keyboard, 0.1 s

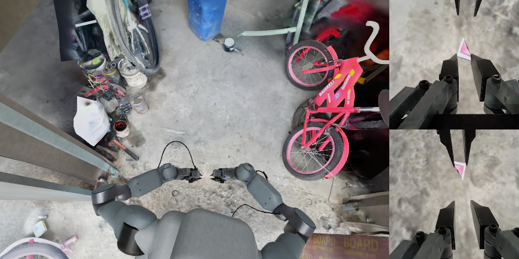R 109 1368 214, -57 82 4, 6 0 100, 19. L 46 1374 217, 67 74 3, 3 1 -100, 15. Camera 1454, 0 93 38, 100 0 0

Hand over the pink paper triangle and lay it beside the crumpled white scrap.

R> d2 e1 L> a13 w1 q1 x3
